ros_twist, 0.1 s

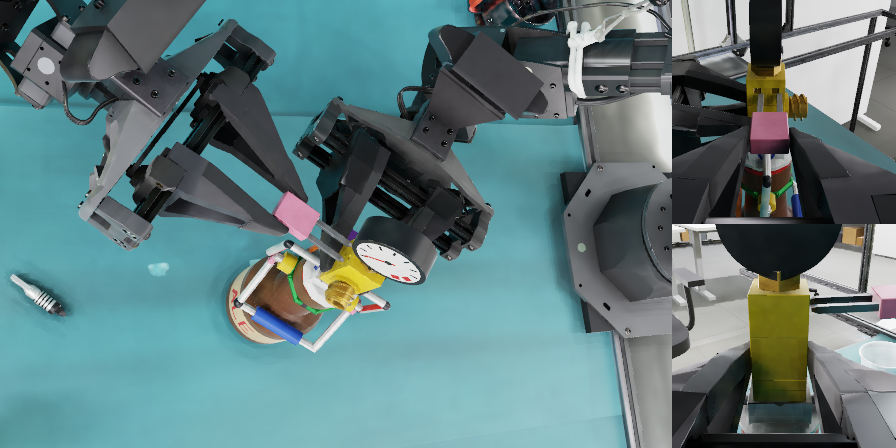R -42 -15 212, -82 57 10, 57 82 0, 26. L -5 42 244, -60 -80 -5, -80 60 1, 20. Camera -114 199 696, 19 -38 -90, -9 -92 37

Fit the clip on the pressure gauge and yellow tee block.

right_twist: {linear: {x: 0.000, y: 0.000, z: 0.000}, angular: {x: 0.00, y: 0.00, z: 0.00}}
right_gripper: {position: 0.000}
left_twist: {linear: {x: -0.006, y: -0.012, z: 0.005}, angular: {x: 0.00, y: 0.00, z: 0.00}}
left_gripper: {position: 0.016}
